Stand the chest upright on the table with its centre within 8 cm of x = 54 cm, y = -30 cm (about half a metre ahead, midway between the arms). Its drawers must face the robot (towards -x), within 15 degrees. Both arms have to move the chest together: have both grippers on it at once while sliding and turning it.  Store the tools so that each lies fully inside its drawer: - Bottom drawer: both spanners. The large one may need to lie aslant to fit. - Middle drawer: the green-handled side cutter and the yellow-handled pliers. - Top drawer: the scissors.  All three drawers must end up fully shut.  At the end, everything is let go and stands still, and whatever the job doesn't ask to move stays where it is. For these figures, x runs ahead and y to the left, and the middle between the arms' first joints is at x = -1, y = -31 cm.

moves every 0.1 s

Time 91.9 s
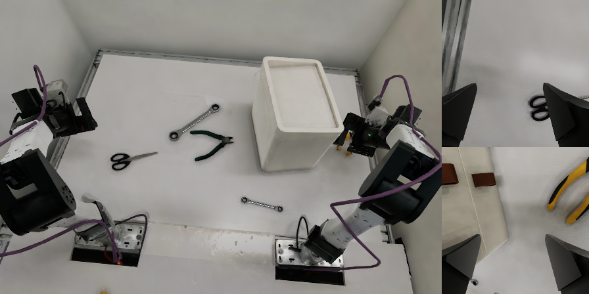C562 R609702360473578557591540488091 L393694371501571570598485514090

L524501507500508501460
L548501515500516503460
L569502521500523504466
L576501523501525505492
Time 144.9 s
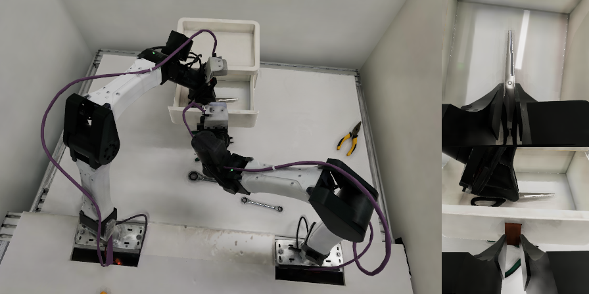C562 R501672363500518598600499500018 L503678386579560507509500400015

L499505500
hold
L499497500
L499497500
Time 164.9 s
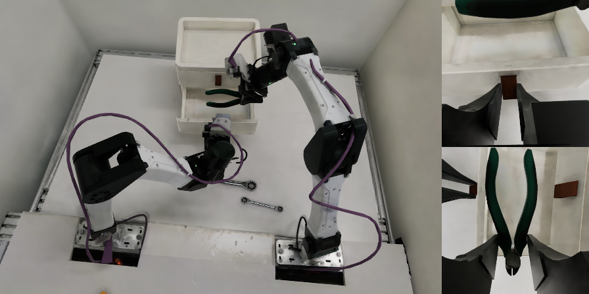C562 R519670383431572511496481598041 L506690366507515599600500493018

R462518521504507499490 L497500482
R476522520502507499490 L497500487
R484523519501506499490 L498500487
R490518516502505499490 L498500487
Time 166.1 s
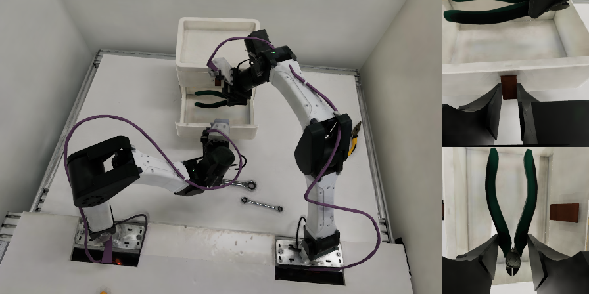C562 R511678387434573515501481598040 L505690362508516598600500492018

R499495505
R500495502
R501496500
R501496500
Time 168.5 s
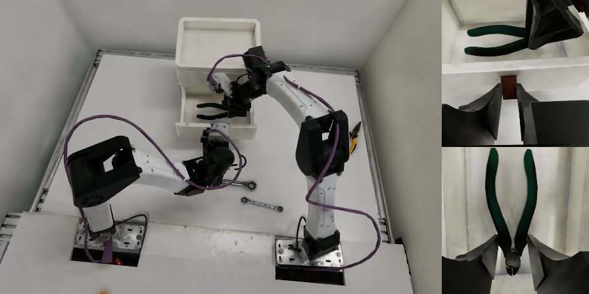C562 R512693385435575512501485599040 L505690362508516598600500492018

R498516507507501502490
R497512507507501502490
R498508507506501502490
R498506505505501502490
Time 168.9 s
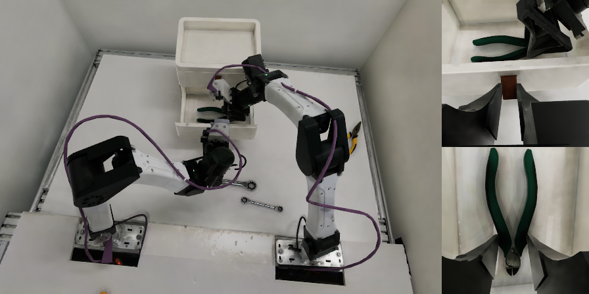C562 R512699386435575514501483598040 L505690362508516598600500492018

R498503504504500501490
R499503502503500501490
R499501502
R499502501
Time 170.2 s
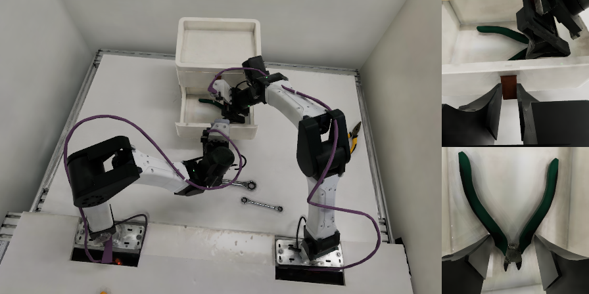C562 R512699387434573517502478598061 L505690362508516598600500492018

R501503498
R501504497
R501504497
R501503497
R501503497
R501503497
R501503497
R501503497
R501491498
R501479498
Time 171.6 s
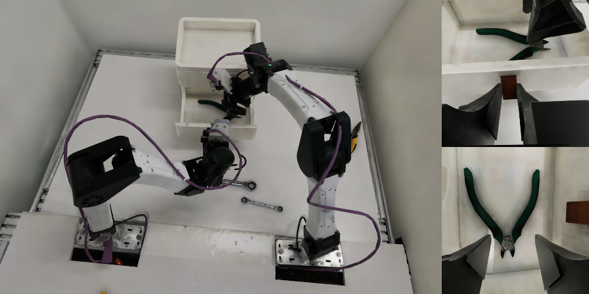C562 R512686388434573517502479598062 L505690362508516598600500492018

R531445496498517500500
R546451495497524500500
R562463498497532501500
R571476500497538502500
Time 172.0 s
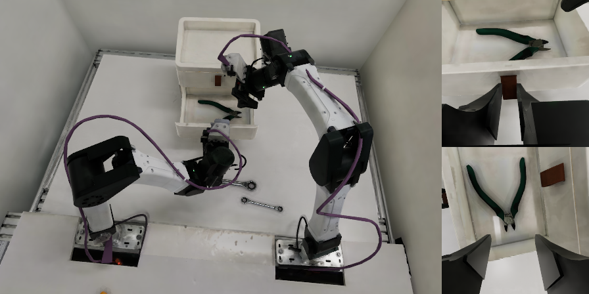C562 R524672384438573528522482596062 L505690362508516598600500492018

R573494502497541503500
R571504508500542504500
R570508513503542504500
R570509517505542504500
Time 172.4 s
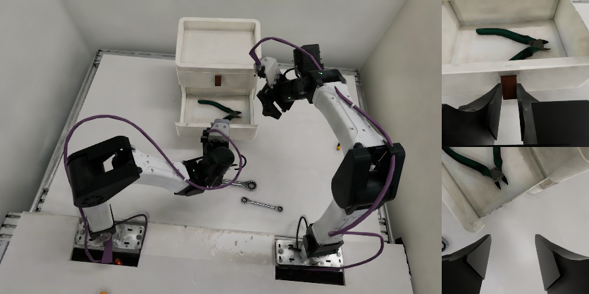C562 R546677379452576544558489581062 L505690362508516598600500492018

R570506519507543504500
R571505520508543504500
R572504519508543504500
R573504518508543503500
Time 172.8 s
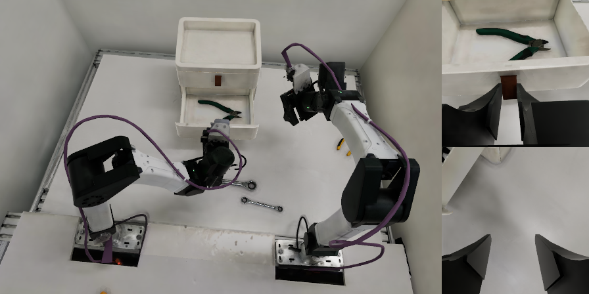C562 R568683378472576559585491552062 L505690362508516598600500492018

R575505517508543503500
R576506516508543503500
R577506514508543502500
R578505514508543502500
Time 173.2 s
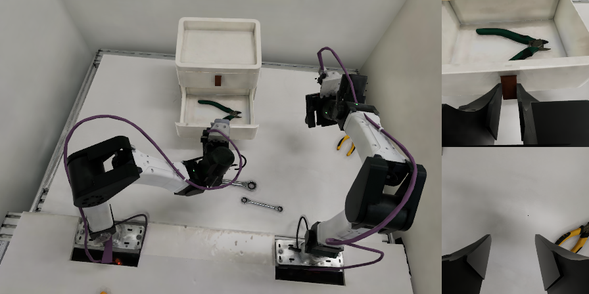C562 R589689377496575566599494514062 L505690362508516598600500492018

R578505513508543501500
R580508512507543501500
R580515511505543501500
R580522509503543502500
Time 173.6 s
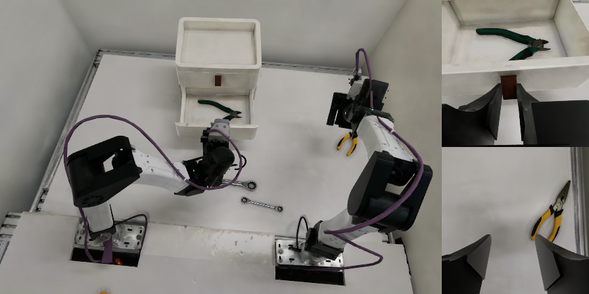C562 R610692376520574565597496475062 L505690362508516598600500492018

R573526508502538502500
R568524510503534501500
R555518515505526498500
R545515518505520497500
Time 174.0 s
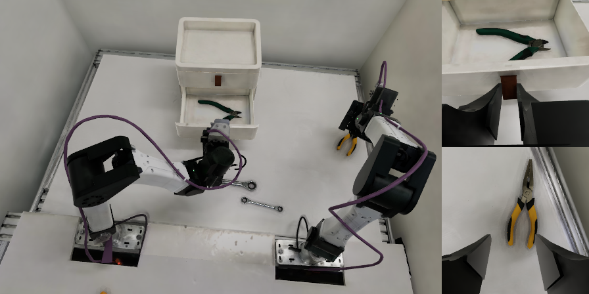C562 R626704373534578552585498447062 L505690362508516598600500492018

R533511518505513496500
R525507518505508496500
R521500517506506496500
R519496516506505495500
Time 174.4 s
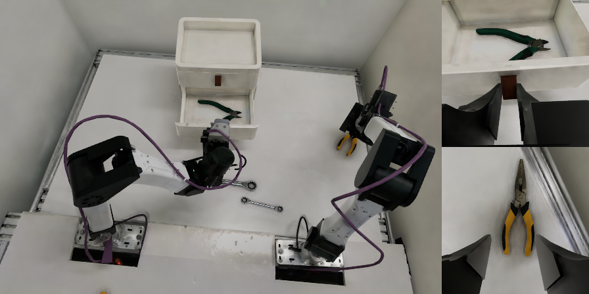C562 R628708374536578550582499443062 L505690362508516598600500492018

R518494515505504495500
R517495514505504495500
R516496513504504496500
R516496513504504496500
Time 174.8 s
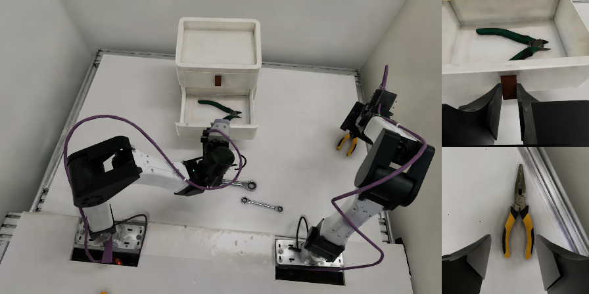C562 R629708375537577551582499443062 L505690362508516598600500492018

R514497511503504496500
R511496508503503497500
R506496504502502498500
R502497502
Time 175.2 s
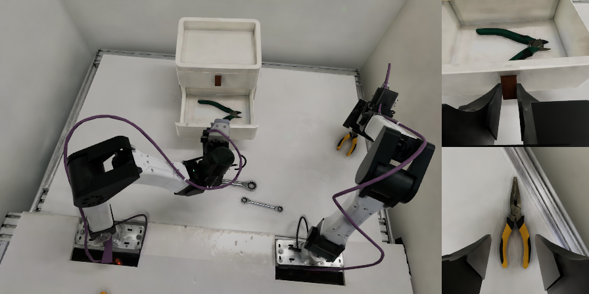C562 R633707377542575552580498440062 L505690362508516598600500492018

hold
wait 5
R502510502
R505519505
R507528507
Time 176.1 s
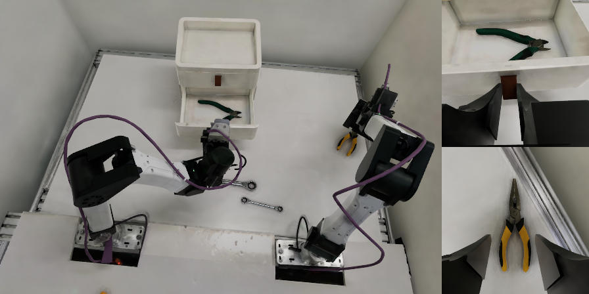C562 R634710378542575552580497439062 L505690362508516598600500492018

R508532508
R507525507
R506518508502498499500
R503512507503497499500
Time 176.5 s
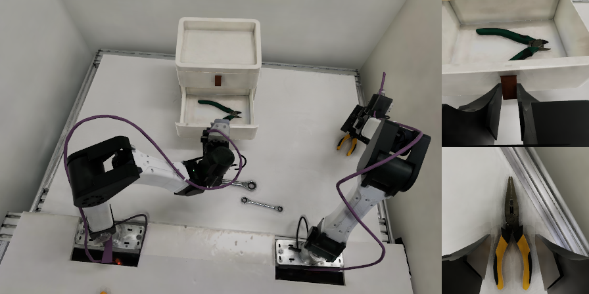C562 R636718379542576550579497439062 L505690362508516598600500492018

R502511505502497499500
R500511503501497500500
R499513501
R498513500
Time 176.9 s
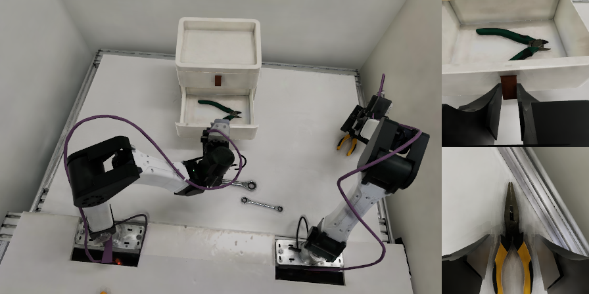C562 R637720381542574552579498438062 L505690362508516598600500492018

R498513499
R497510499
R497507499
R496506498
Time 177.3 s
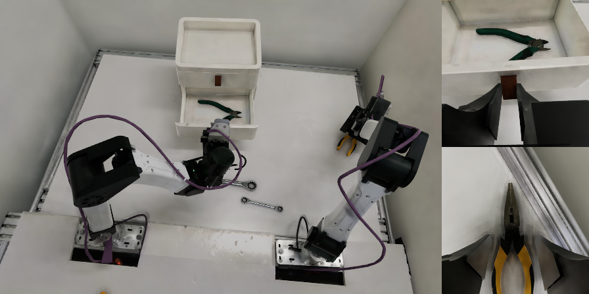C562 R637721381543574552579498438062 L505690362508516598600500492018

R496506497
R496507497
R496507497
R496507496
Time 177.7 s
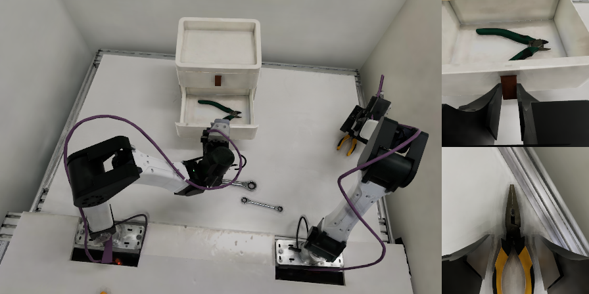C562 R637721382542574553580498439062 L505690362508516598600500492018

R496507495
R497506495499499501460
R499504497499500500460
R499503498499500500460
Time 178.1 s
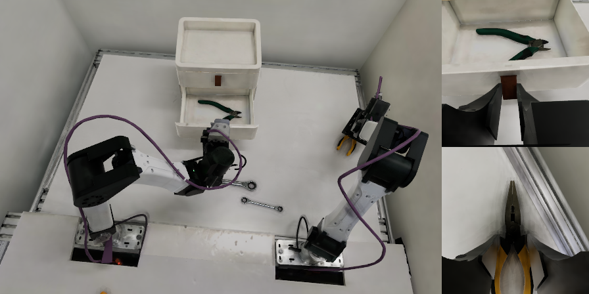C562 R636722381541574553581498441041 L505690362508516598600500492018

R499503498499501500460
R499503498499501501460
R500503497499501500460
R500502497
R499502498
R497485493
R494467489
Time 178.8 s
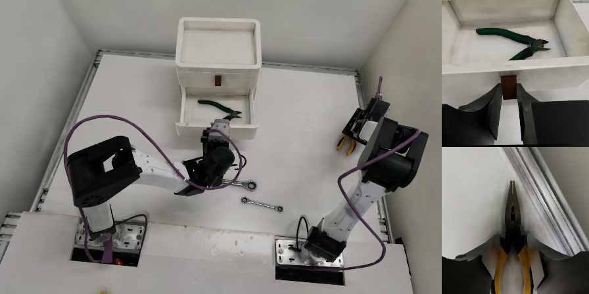C562 R636722381541574553581498441041 L505690362508516598600500492018

R486451482499498500490
R480435478499496500490
R471421479503491498490
R463416482505487498490
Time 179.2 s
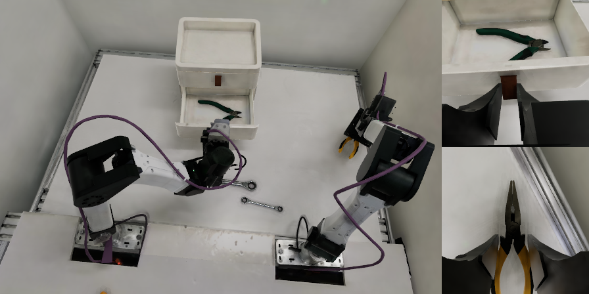C562 R632714374539578550581497442041 L505690362508516598600500492018

R449422477504482498490
R441430473502478500490
R434440473501476500490
R431445475500474500490
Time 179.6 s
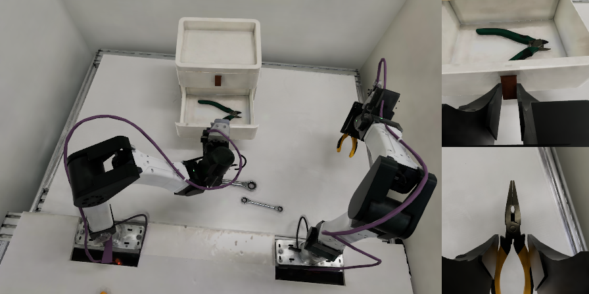C562 R616692366530575559591497458041 L505690362508516598600500492018

R426453482500473500490
R422458487500471500490
R419463493500470501490
R418462498501469500490
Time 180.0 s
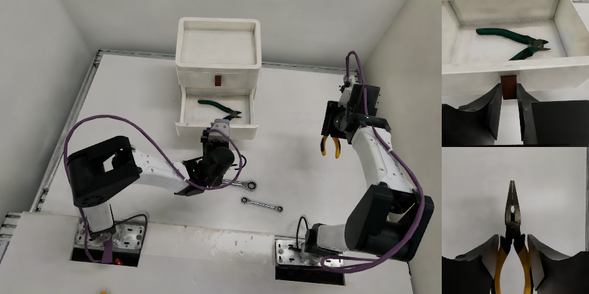C562 R593686363512579561599497485041 L505690362508516598600500492018

R418458504503469500490
R418453507506469500490
R418452507507469501490
R419455506506470502490
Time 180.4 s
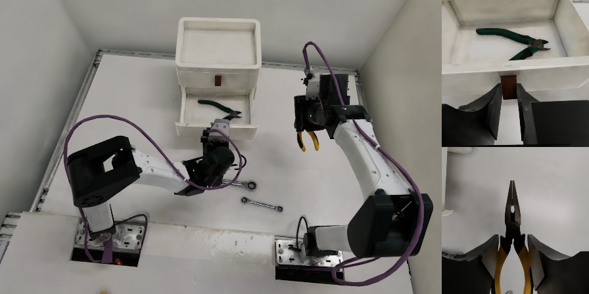C562 R568678366493578562599496516041 L505690362508516598600500492018

R418459506504470502490
R418463506502470502490
R418467506502470501490
R419468505502470502490
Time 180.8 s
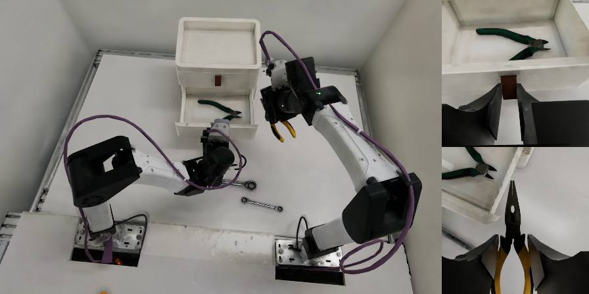C562 R543672369475578557590497544041 L505690362508516598600500492018

R423474511503470502490
R425480516503471502490
R429490526503472502490
R430497531503473502490
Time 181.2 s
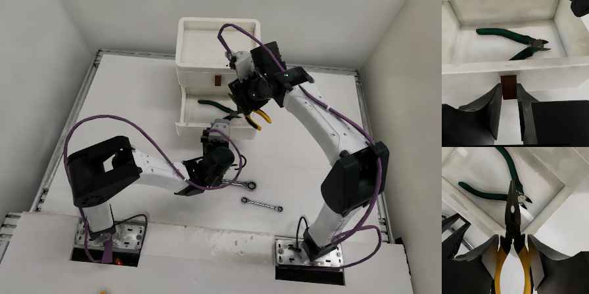C562 R521672378461579547575497566041 L505690362508516598600500492018

R434501530503473503490
R437503527504473504490
R445500517504476505490
R451496509505478506490
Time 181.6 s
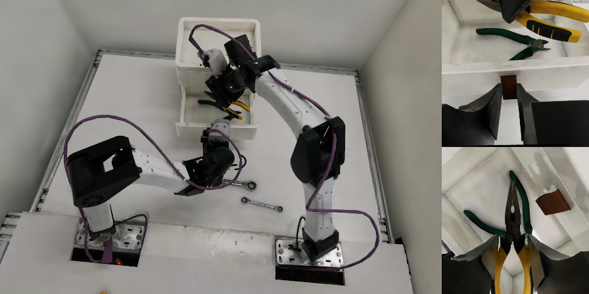C562 R506681389453580537559498580041 L505690362508516598600500492018

R463489500505482506490
R471484495505485506490
R479478494505489506490
R483475496505492506490
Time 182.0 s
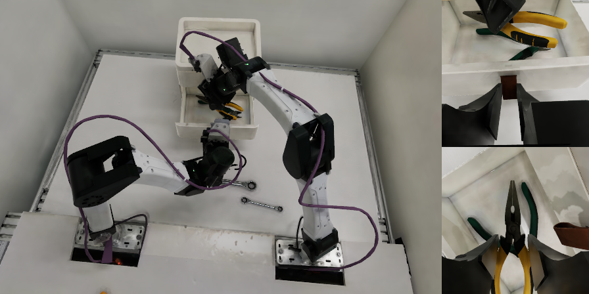C562 R501685389449580532551498586041 L505690362508516598600500492018

R485474497504494506490
R486475498504495506490
R486475497504495506490
R487476497504496506490
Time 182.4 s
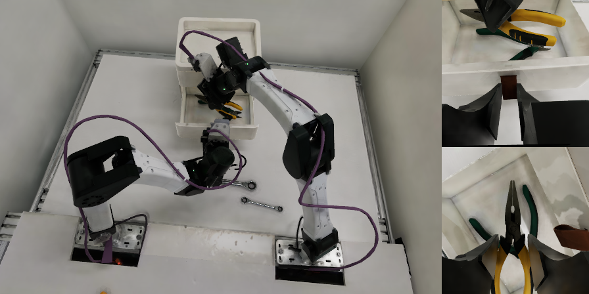C562 R500684389447579532549498587041 L505690362508516598600500492018

R488478497503496505490
R491481497503497504490
R495485499502498503490
R500493499
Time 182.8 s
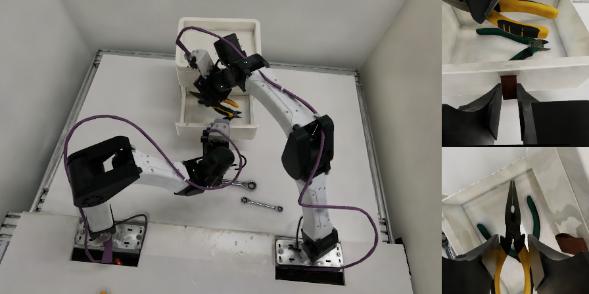C562 R496680388443576532546497589041 L505690362508516598600500492018

R503496499
R503496500
R503496500
R503496500
R503496500
